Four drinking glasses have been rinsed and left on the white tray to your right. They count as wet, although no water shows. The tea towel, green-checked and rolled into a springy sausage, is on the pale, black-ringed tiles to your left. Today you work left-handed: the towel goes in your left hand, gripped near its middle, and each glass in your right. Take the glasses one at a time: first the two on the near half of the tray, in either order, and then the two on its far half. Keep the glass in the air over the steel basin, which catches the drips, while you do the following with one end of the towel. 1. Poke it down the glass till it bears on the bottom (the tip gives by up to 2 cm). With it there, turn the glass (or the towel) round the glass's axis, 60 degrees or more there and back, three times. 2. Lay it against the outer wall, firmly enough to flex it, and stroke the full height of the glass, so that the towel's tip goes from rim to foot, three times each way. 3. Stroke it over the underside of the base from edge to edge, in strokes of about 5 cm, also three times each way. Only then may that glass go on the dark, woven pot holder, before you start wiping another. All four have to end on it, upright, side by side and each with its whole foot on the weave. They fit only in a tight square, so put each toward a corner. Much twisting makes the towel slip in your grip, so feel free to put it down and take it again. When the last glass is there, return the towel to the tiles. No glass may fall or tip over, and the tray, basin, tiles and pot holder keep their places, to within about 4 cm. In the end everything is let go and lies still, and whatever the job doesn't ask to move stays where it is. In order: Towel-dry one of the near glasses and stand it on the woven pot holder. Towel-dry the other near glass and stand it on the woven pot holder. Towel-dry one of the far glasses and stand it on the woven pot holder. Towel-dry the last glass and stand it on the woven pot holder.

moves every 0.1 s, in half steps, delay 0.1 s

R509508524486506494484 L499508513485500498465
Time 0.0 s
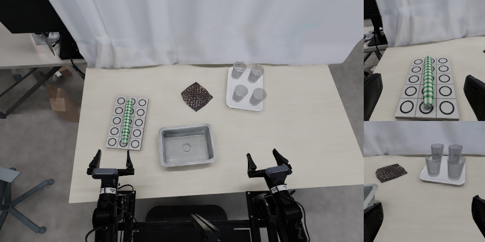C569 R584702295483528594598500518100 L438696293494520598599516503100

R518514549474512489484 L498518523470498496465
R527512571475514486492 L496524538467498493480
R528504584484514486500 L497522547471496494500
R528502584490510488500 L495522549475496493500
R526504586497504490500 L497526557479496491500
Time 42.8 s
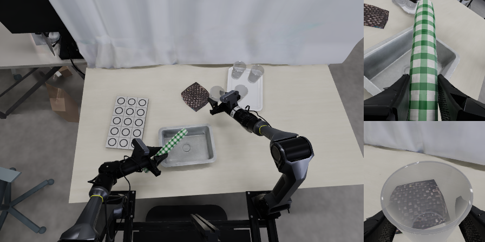C569 R543717367447541575583506555063 L487705296577547544561469427031

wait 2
R484510523
R467520547
R457530562
R468522542
R468522542
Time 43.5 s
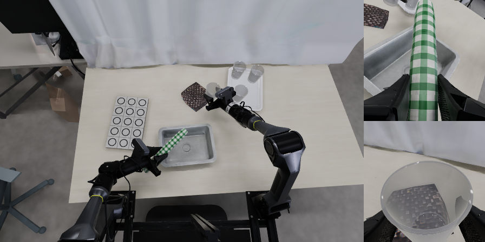C569 R539721375447541575583506555063 L487705296577547544561469427031

R464524550
R458526564
R471520544
R474518539
R473516537
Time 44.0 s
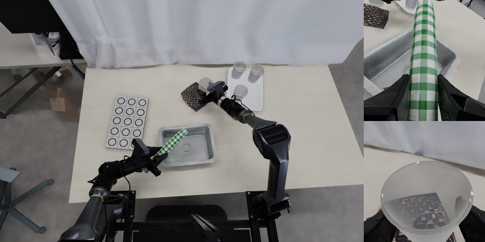C569 R532727385448541575583504555063 L487705296577547544561469427031

R474514539
R476514534
R479512527
R481508520
R485504515
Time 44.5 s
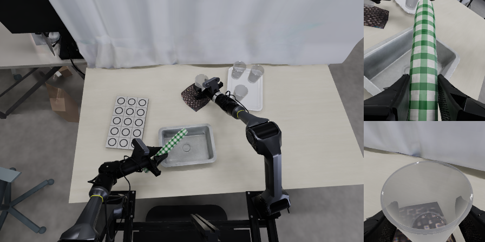C569 R527730392449541575584506554063 L487705296577547544561469427031

R489504512
R490504509
R492506509
R492508509
R492506509
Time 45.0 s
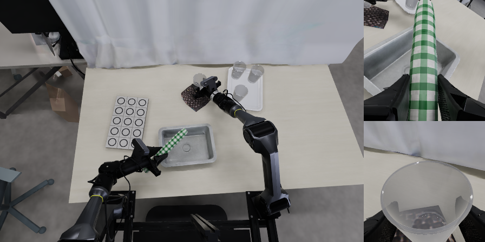C569 R525733395449541575584506554063 L487705296577547544561469427031

R493500504
R496496501
R498494501
R498494501
R498494501
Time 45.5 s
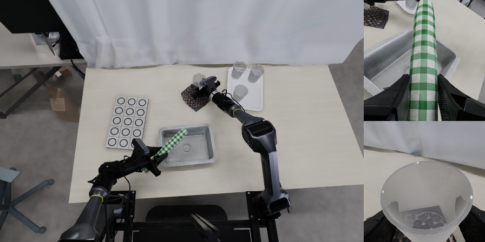C569 R525734396449541575584506554063 L487705296577547544561469427031

R498494499
R498496499
R500496500
R500496500
R500496500
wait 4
R500498500502498499516
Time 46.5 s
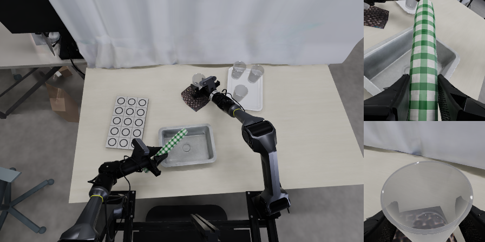C569 R524734396448542575583506555063 L487705296577547544561469427031

R500498500502498499516
R500498500502498499514
hold
R499512498
R501514498
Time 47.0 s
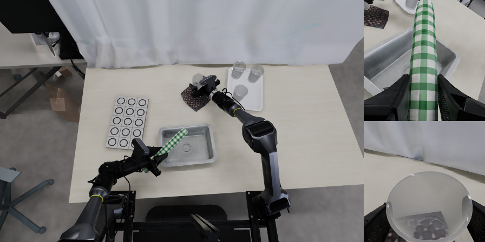C569 R524731396447540575583505556078 L487705296577547544561469427031

R501512498
R509500489
R515490479
R530464458
R543438446
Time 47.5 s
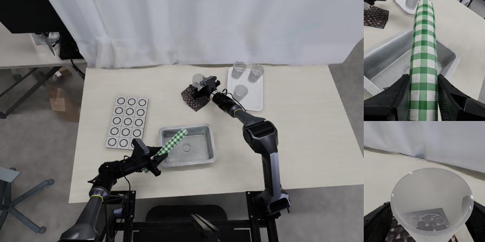C569 R524731393447541574583505556078 L487705296577547544561469427031

R555414439502506499506
R559402436504510501506
R562418439504512499500
R568440447502514499500
R572456453500516500500
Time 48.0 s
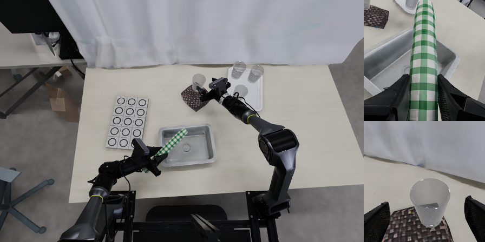C569 R534713381449539577584504554084 L487705296577547544561469427031

R579474455498516499500
R583484456499516498500
R587490456499516498500
R563496472499512498500
R563502474499512498500
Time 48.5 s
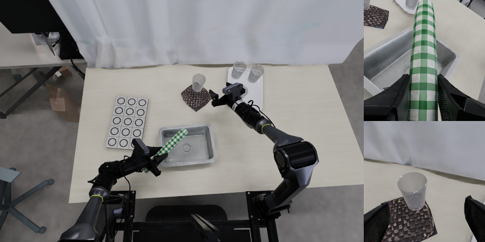C569 R548707372457539581589503545084 L487705296577547544561469427031

R570508470499514498500
R585514463499516498500
R563512474499512498500
R563512474501512498500
R569512472501514498500
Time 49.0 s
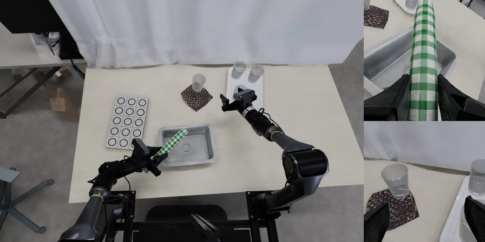C569 R561708366464540584592502539084 L487705296577547544561469427031

R584516466501518498500
R562512476502514499500
R559524481499514498500
R563536482499516498500
R572544482497518497500
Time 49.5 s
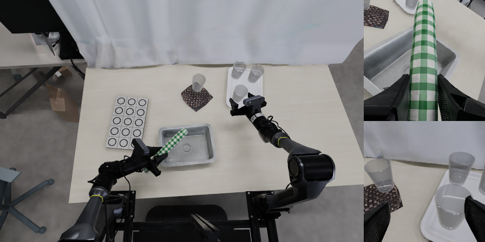C569 R572710362471539588595501531084 L487705296577547544561469427031

R556540486498514499500
R536546496496510499500
R521550502496506499500
R516552504494506500500
R514546504496506499500
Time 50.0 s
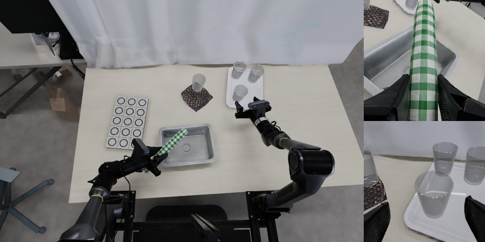C569 R580717361477539589597500525084 L487705296577547544561469427031

R514536504496506499500
R512530505498506499500
R510526506
R510524507
R509522508
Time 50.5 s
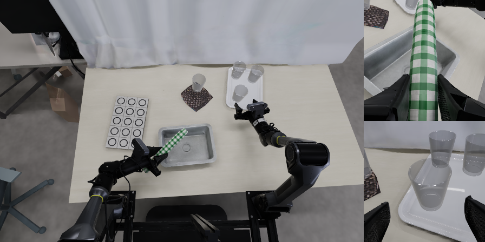C569 R581723361479541588597501523084 L487705296577547544561469427031

R509520508
R510516506
R509510504
R511506501
R511506501
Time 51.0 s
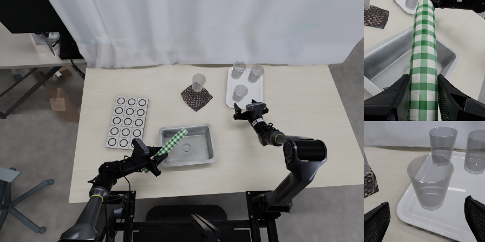C569 R581725362478541588597501524084 L487705296577547544561469427031

R511506501
R511506501
R508506500
R504504501
hold
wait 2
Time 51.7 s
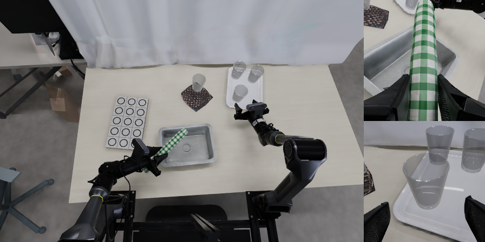C569 R582726362480542589598500522084 L487705296577547544561469427031

hold
R495512526
R491522555
R488528566
R482532569
R478538571
R483530549
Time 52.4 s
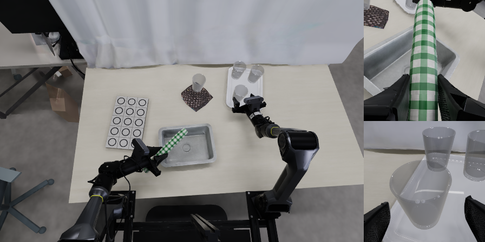C569 R581730374480540590598500522084 L487705296577547544561469427031

R488522530
R489518520
R491512513496502501460
R493510506496502501460
R496506499496500501460
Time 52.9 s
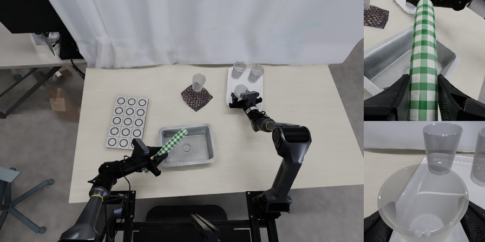C569 R579734381481540589598500521067 L487705296577547544561469427031

R495506497496500501460
R493506498496498501460
R495506497496498499460
R496478487500496494490
R495450476506494490490
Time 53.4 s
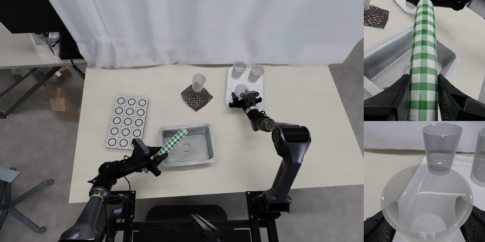C569 R579734381481541589598500521063 L487705296577547544561469427031

R497450476506494490490
R484432471514488484490
R469420465519480478490
R470428467519480478490
R456436463520476476490
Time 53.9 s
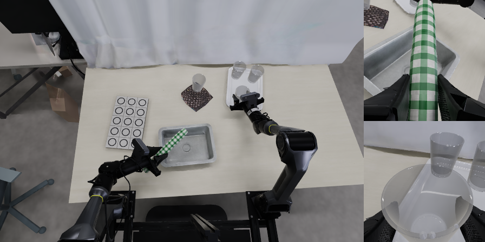C569 R578726375480541589596491526063 L487705296577547544561469427031

R444444456520472474490
R453452466517478479490
R444456464519476478490
R437458460521472478490
R451462466520478482490
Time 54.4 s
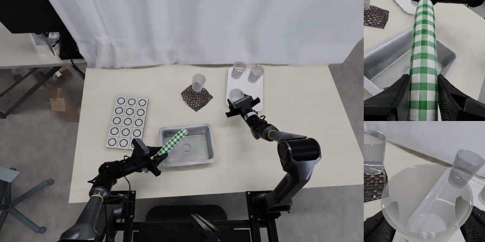C569 R568721367472540587588474540063 L487705296577547544561469427031

R446462463522476481490
R437460460523474477490
R451462468520478482490
R446462465520478482490
R441462461522476481490
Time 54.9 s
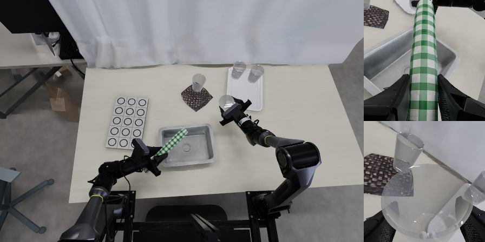C569 R557719359462539584574458553063 L487705296577547544561469427031

R451464466521480486490
R446464463522478483490 L509490493488498503490
R440462459524476481490 L518478489475496507490
R456464469521482486490 L516484489475496507490
R450464464522478483490 L515480485473492508490
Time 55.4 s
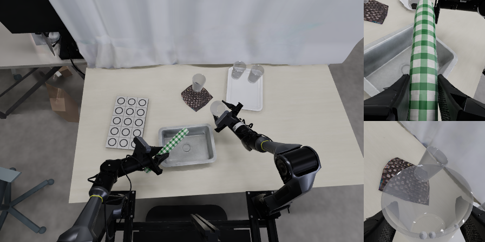C569 R546717351454538580557444560063 L488703296576551541562463431031

R445464460522476483490 L518478482470490511490
R456468469521482486490 L513480486476492509490
R450468464521480486490 L513478488476488509490
R444470458522476481490 L517474485474488511490
R458470468519482486490 L514476490479488508490
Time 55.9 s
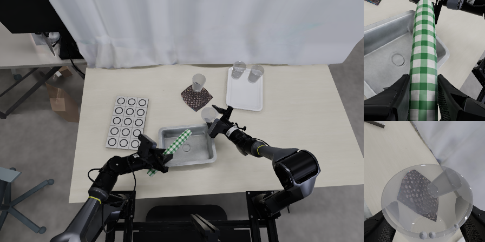C569 R535714344446537576540432561063 L492699292571563532567454442031

R452472464518480484490 L512474492478484510490
R446472457520478482490 L518470489475482513490
R461474465517482487490 L514474492480484512490
R461472463519482486490 L512478490479484512490
R463470465517482487490 L512482490479484514490
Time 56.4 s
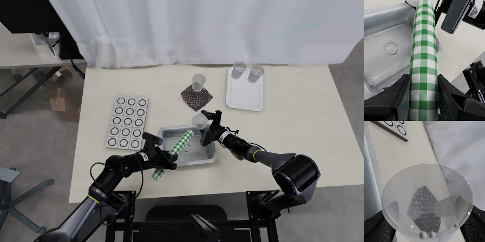C569 R525712336439537570520422559063 L496692290564572528575449458031

R462470463517482487490 L512482490477484515490
R474474474514488492490 L507490494487488512490
R480472481513490496490 L503492497491490511490
R484470482513492496490 L505490496493490510490
R486468481512492499490 L506490498494490508490
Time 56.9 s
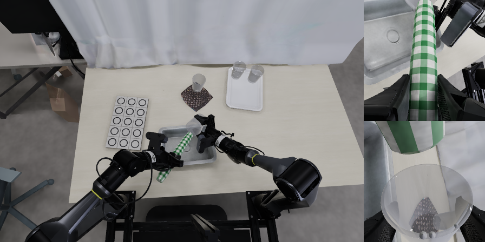C569 R519710330435539566506417555063 L498690287555580523583451473031

R486470481512492499490 L504492499496492507490
R489474484510494499490 L504494501496494507490
R491476484510494499490 L504492501498494507490
R492476486510494499490 L504492501498494507490
R492476486510494499490 L504492501498494507490
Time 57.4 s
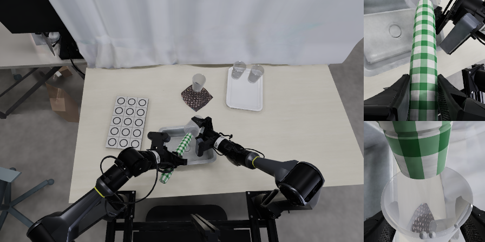C569 R516708326433538564500414551063 L499688287550584521586453480031

R493476490508496500490 L502494501499496504490
R496478495507498502490 L501498504
R499480498 L499498504
R500480500505500505490 L499500504
R500480500505500505490 L499498504
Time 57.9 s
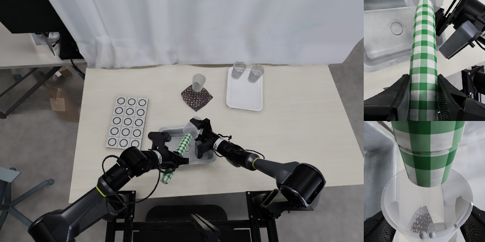C569 R515708325433539563496413549063 L500688286548585521587454484031

R500480500504500505490 L499498504
R500482500 L501498504
R500488500
R500494500
hold
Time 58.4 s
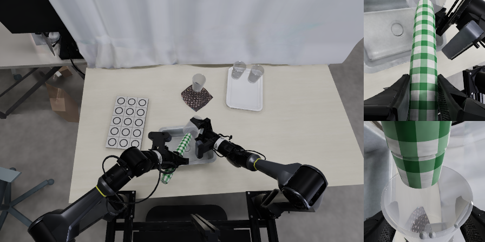C569 R515706325432537563497412548063 L499688286548585521588455483031

hold
hold
hold
hold
R489486474 L501500502
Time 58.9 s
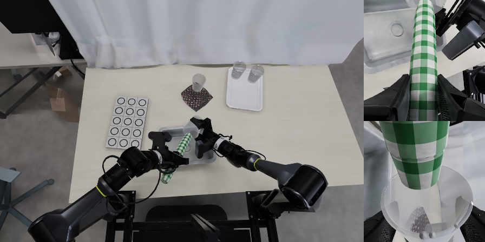C569 R515706325432536564498412548063 L500687286548585521588455483031

R478474450 L501500504
R474470437 L501500504
R476472436 L501500504
R479478441496504495490 L501500504502498501490
R481482447496504495490 L501500504
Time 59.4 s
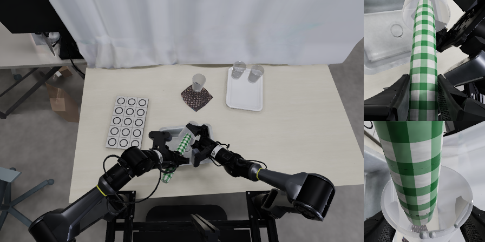C569 R510699314431534563500412547063 L500688287548585522588455483031

R485490463
R485488469
R485486475 L501500502
R485484477
R486486481
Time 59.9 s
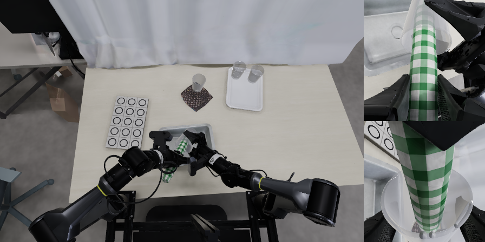C569 R508696307433536565499412548063 L500688287547585523588456483031

R488488487
R489490491
R490490494503498503490 L501500502494492485490
R491490496505500509490 L501500502487486470490
R491490496505502511490 L502500499482480459490
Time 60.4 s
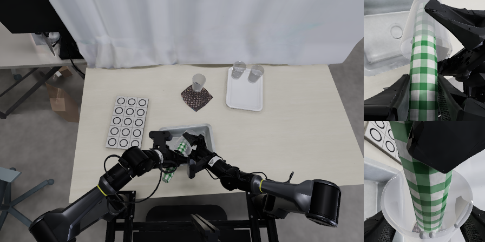C569 R507695305433536565500412548063 L500688288549584522587453485031

R490496494507502510490 L503498497481480455490
R490502494507502509490 L503498497481480455490
R490504494507502509490 L501498498481480454490
R490502494507502510490 L501496498481478454490
R492502494507502510490 L503494497481478454490
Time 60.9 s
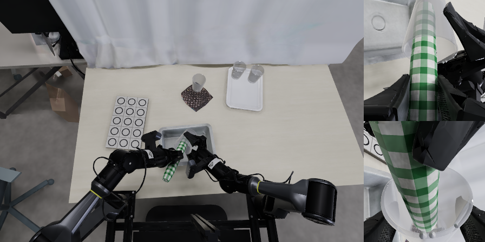C569 R507694305434527570510411545063 L501688288569570521570429506031

R492502494507502510490 L503494497481478454490
R490502494507502509490 L503494497483478453490
R490502494507500509490 L503494497483478453490
R490502493507500509490 L501492498483478453490
R491502492505502511490 L501490498483478453490
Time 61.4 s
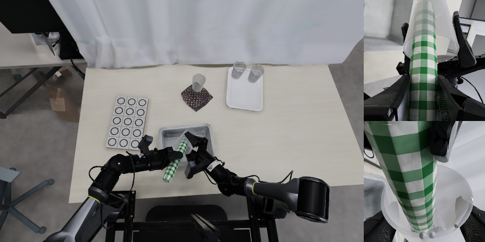C569 R507694306435519573519410540063 L501688287583549525544414526031

R490502493505502511490 L501490498481478454490
R490502494503498503490 L501492498495492481490
R492504494500494494490 L499492498507506509490
R492506494497492488490 L499494496516518529490
R492506494496490487490 L497496497519522538490
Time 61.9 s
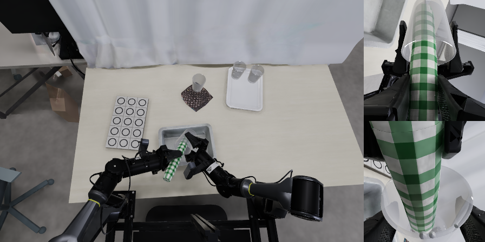C569 R507694305435515575523411539063 L501687288587540529529410534032

R490504494496490485490 L497500497520522542490
R488502493496488485490 L497502497520522542490
R488500493496488485490 L499504496518522543490
R488500495496490485490 L498506499518522543490
R489498497496490487490 L498506501518520543490
